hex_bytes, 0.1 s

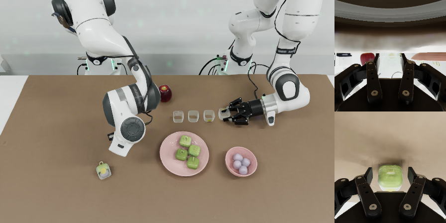R -162 853 515, -22 85 48, -91 0 -41, 68. L 285 861 616, -92 39 -3, 3 0 -100, 44. Camera 880, 2 81 59, 100 -2 0

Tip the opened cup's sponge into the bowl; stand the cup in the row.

7F07FE7F97F68068083928057FD7FE800800800C55
